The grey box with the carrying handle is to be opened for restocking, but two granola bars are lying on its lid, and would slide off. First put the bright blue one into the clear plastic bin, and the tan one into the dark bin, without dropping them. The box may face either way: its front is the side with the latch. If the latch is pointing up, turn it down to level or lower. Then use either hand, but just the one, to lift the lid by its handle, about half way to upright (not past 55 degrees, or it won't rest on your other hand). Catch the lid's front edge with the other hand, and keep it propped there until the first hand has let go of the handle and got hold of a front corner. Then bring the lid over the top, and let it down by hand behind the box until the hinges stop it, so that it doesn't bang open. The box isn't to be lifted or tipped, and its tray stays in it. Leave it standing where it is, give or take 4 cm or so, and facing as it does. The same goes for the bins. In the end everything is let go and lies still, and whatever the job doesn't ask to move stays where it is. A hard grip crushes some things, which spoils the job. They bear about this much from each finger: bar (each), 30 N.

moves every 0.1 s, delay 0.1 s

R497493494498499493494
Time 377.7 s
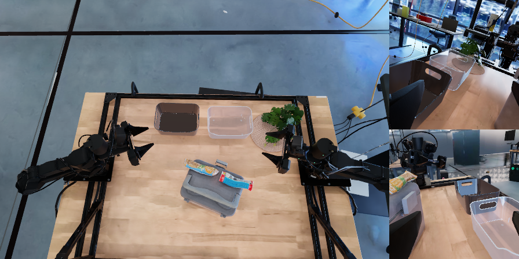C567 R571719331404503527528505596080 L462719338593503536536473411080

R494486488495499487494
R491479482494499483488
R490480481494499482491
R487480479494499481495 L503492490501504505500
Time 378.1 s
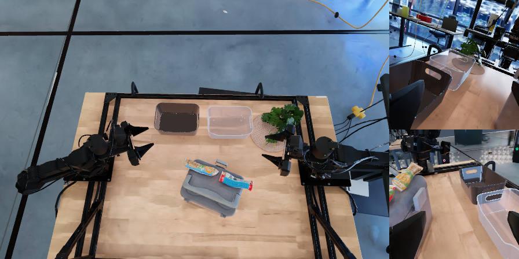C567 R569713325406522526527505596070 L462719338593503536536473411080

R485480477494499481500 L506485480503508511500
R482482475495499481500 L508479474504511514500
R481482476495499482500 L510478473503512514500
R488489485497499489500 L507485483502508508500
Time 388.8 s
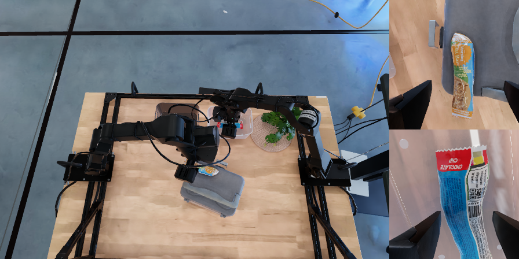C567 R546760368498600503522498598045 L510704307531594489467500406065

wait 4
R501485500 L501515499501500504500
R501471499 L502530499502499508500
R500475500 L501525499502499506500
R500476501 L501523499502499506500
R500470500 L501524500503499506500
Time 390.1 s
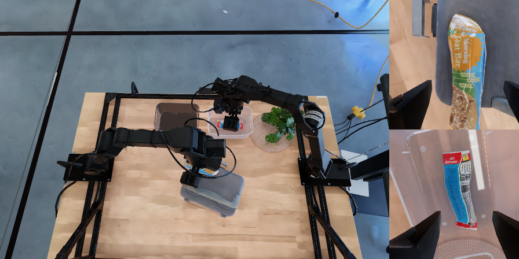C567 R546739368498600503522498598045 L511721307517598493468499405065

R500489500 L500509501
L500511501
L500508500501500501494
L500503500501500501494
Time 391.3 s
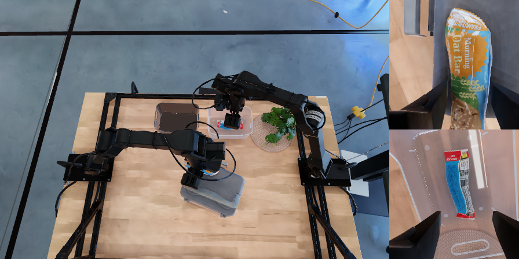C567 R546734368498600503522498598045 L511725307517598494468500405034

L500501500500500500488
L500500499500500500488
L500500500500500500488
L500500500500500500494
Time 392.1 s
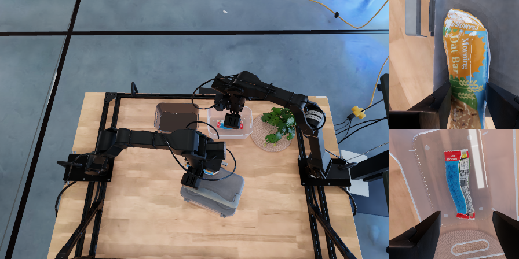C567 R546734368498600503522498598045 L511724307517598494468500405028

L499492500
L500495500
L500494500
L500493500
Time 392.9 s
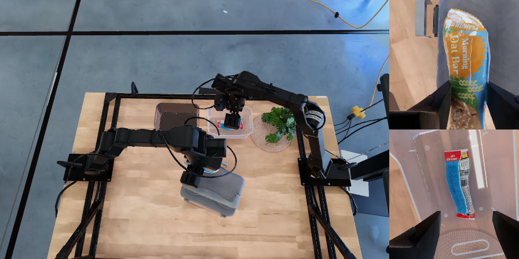C567 R546734368498600503522498598045 L511718307517598494468500405028

L500496500
L500498500
hold
hold
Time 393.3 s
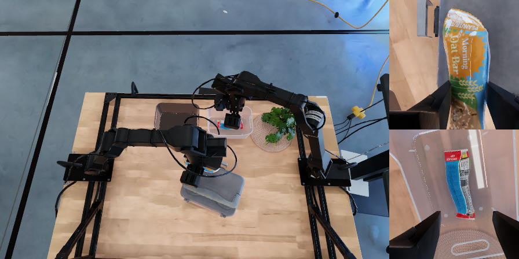C567 R546734368498600503522498598045 L511716307517598494468500405028

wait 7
L499497506500498500500
L497496512500497500500
L496495517499496499500
L496495517499496499500
L494500522500496500500
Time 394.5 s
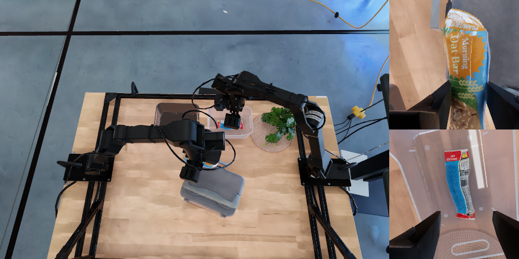C567 R546734368498600503522498598045 L509715312517598494472499404028

L493504527500497501500
L492507530
L492507530500498500500
L491508529500498500500
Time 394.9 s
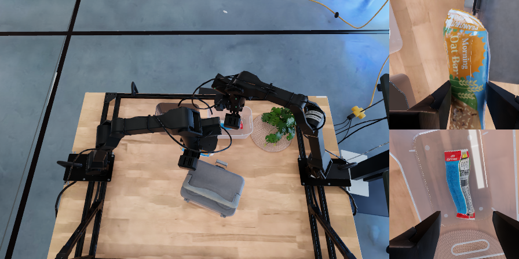C567 R546734368498600503522498598045 L507717322517598494476499403028

L490510530500497501500
L490510528
L490510528500499501500
L490511528
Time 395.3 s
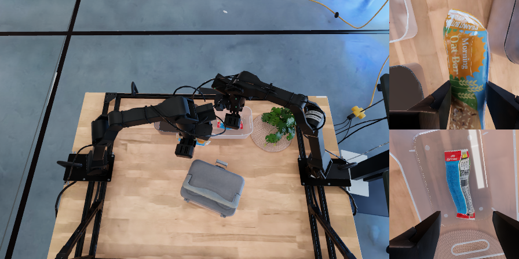C567 R546734368498600503522498598045 L503720334516599495479498402028

L490511528501499501500
L490512528
L489513527500499502500
L489513527
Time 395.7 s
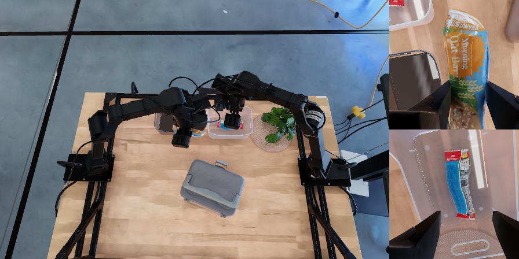C567 R546734368498600503522498598045 L498725345515599495481498402028

L489514526500499502500
R495496487500497503494 L490514523
R490491474501493506494 L491512519501500501500
R489489468501492506488 L492511516
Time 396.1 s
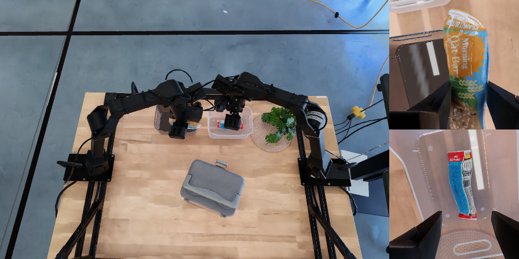C567 R545733365496600503519498598041 L494730355513599495482498402028

R489488468501492507488 L493511515501500502500
R490489467501492507488 L492511515
R490489466502491507488 L492511515500500502500
R493493476501494505488 L495508510
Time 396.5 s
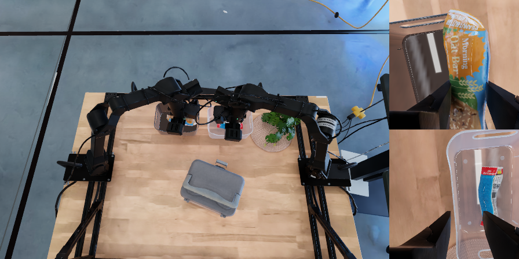C567 R540729352486599504508497600025 L491735361511599496482498402028

R494493476501494504488 L496510508500501501500
R493490471501493505490 L494512510501501502500
R491487465501491506492 L494515511
R494492476501494505494 L495511508
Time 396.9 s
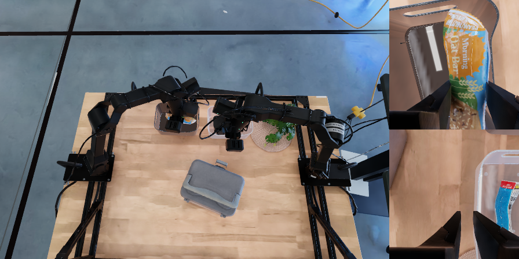C567 R537725341478597504498496600008 L489739364509600496481498402028

R495492477501494504495 L496511507500500501500
R494490472501493505500 L494513509500500502500
R493487465502492506500 L494516510500501503500
R495491476501495504500 L496512507
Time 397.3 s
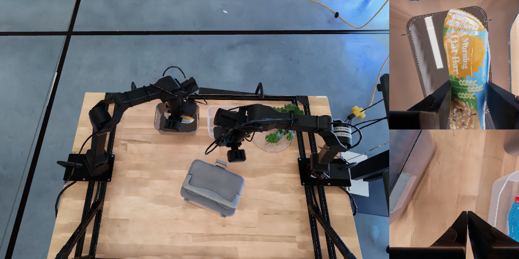C567 R534721330471596503489494599000 L487744368507600497480498402028

R495492477501494504504 L497512504
R494491475501493505500 L498514502500500501500
R494492473502493505500 L499514502
R496493478501495503500 L499512503501501501500
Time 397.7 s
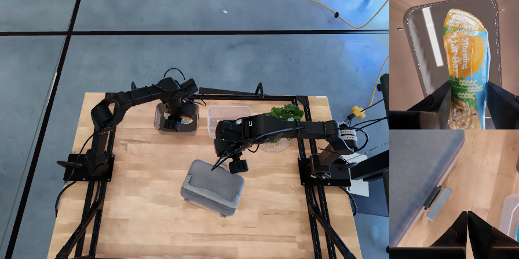C567 R532717319464593501480491598000 L485749369505600496480498402028

R497495484501496502500 L499509501
R498498488501496503500 L499509501
R498501489501495503500 L499510502
R498502492501496503500 L499510501500500501500
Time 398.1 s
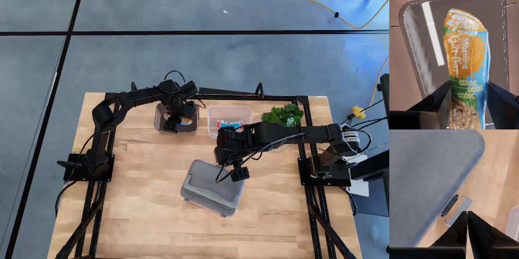C567 R531716313460592500475489596000 L485753370505600497479498402028

R499502493501496502500 L499508501
R499502495501497501500 L500506501
R500502495501498501500 L500506501
R500501494501498501500 L500505501
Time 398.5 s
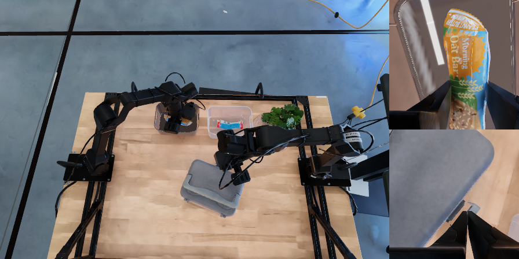C567 R530716311458591499470487595000 L485756370504600497479498402028

R499502495500498501500 L500505500500500501500
R499501496500497501500 L500505500
R499501497 L500503501
L500501500500501500515
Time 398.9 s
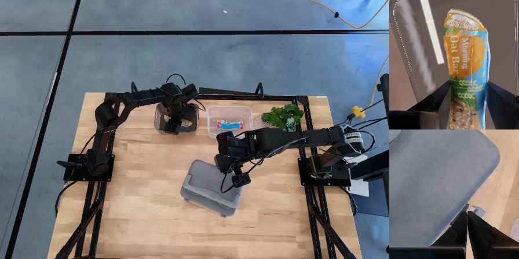C567 R529716309456590498468486594000 L485758370503600498479498402028

L499500500500501500515
L499500500500500500512
hold
hold
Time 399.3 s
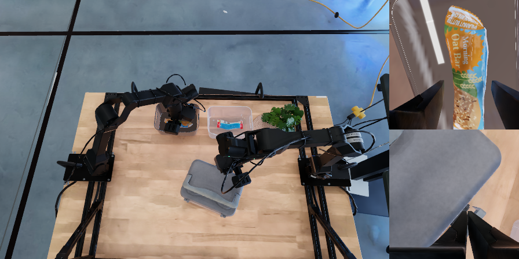C567 R529716309456590498467486593000 L485758370503600497478498402042

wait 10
R500509500500500501500
R501520500499500502500
R501522503
R502519505
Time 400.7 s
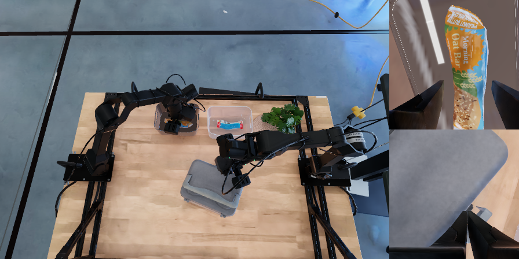C567 R530722309455589498468486594000 L484758370503600498478498402043

R504516509
R505515511
R504513511 L500486500
R503512510 L500471499500501499500
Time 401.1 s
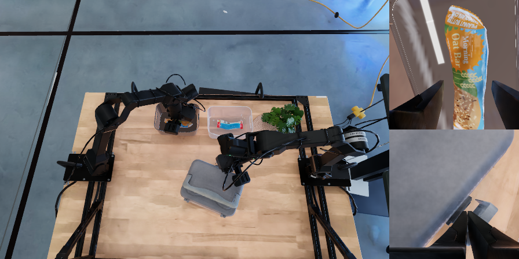C567 R531728312455589497468487594000 L485758371503600498478498402043

R502509508 L500466500
R502510505 L502467495501503494500
R501512504 L503467490502506490500
R502513504 L502468487502507489500
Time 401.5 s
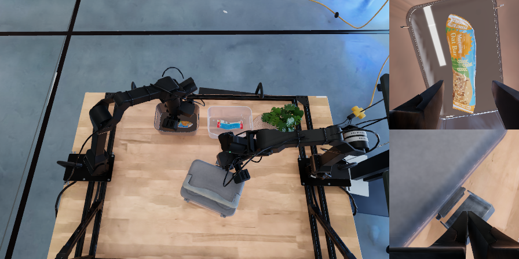C567 R532732315455589497468487594000 L485745369508600498476500403043

R501512501 L504471482502507489494
R500512500 L505473476502506489494
R500513500 L506474474502506488492
R500509501 L504484484502504492495
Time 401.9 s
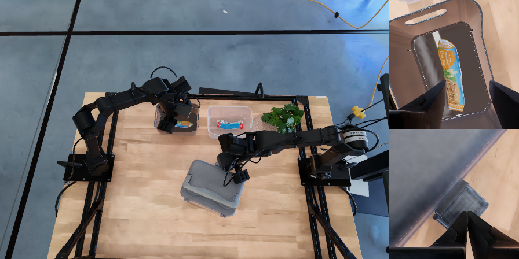C567 R533737316454589497468487594000 L487733362524597500467508406037

R500504501 L503486482502503493500
R501503501 L504484476502503492500
R501504501 L505480468502505490500
R501504500 L504486478501503492500
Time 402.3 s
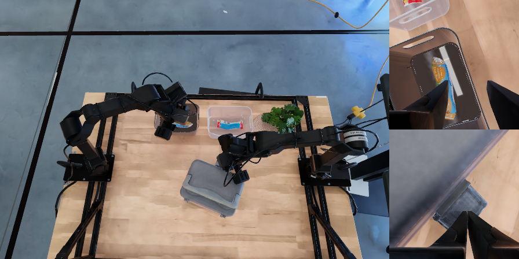C567 R532737315454589496468487594000 L489727353535594501463515408034

R501499500499499503500 L503487479502503492500
R502495501498499507500 L504486473502503491500
R502494501497499509500 L505484466503504491500
R501495501497499506500 L504489477502503493500
